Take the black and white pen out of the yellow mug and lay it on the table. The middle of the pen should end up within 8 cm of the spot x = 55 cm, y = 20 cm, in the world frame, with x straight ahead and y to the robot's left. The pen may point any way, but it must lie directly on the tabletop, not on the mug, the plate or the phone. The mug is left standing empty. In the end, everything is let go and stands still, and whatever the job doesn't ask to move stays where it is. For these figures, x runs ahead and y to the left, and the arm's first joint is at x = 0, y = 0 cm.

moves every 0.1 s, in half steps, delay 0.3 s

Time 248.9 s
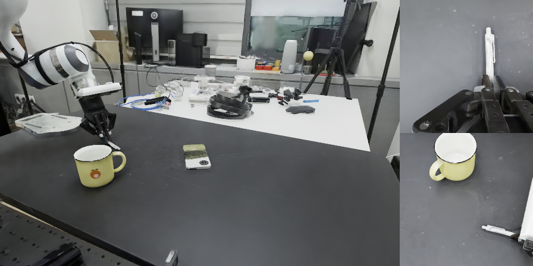C524 R421603449536588468435499424009e387470375

R501498496
R501498496
R501498496
R501498496
R501498496
R501496496500498500540
R501496496500498500540
R500494497500498500540
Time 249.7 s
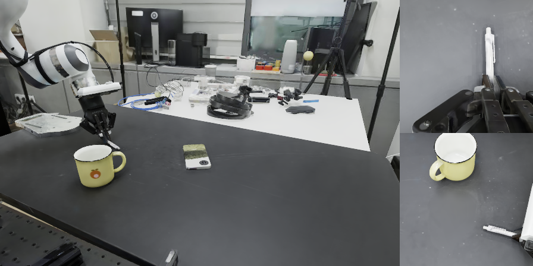C524 R421603449536588468435499424009e387470375

R500490497502498501540
R490448505502498501540
R481406513502498501540
R474370518500498500538
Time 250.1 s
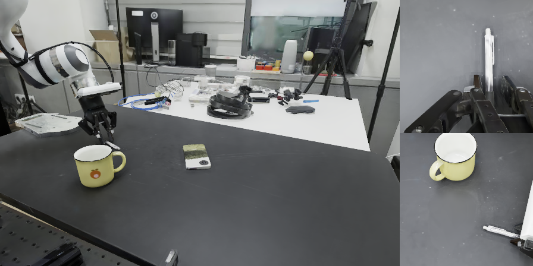C524 R421603449536588468435499424035e387469375

R473348519498498499528
R484384513500498497518
R496430505500496497509
R508472499500496494500
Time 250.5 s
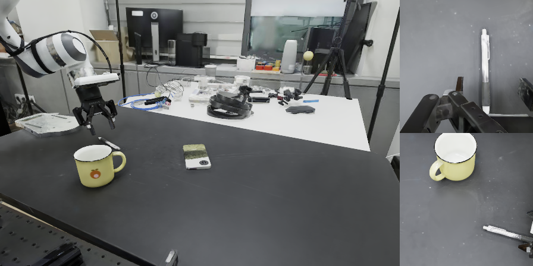C524 R418592451534588468434499425074e387465373

R515496495498494493500
R515502495498494493500
R514500499498494493500
R510498503500496494500
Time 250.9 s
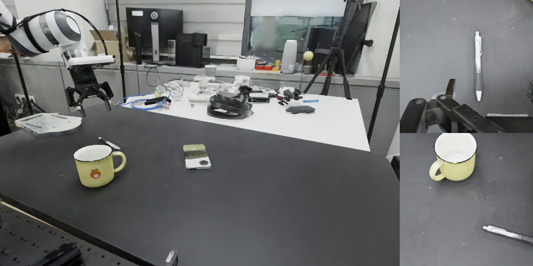C524 R415581452533589469434498425087e387458370

R506498505
R503500505
R502502504
R502502504
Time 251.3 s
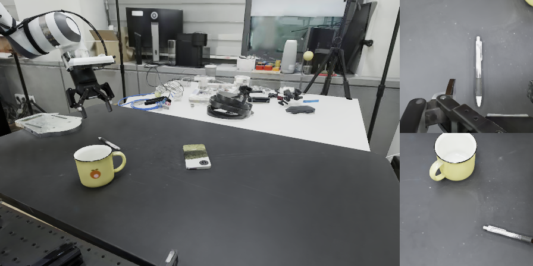C524 R416581451535588468435498424087e387458370

R502502504
R502502504
R499500504
R499500504
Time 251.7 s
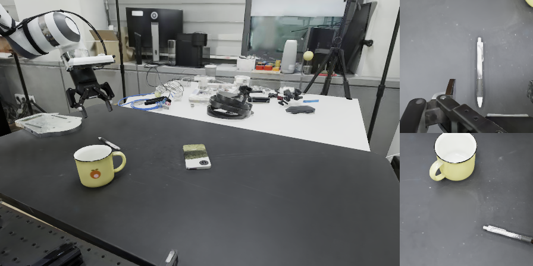C524 R417581452536588468435499424087e386458370

R499500504
R499500504
R499500504
hold
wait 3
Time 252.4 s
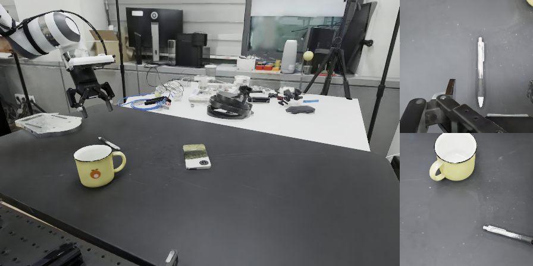C524 R417581452536588469435499424087e386458370

hold
hold
hold
hold
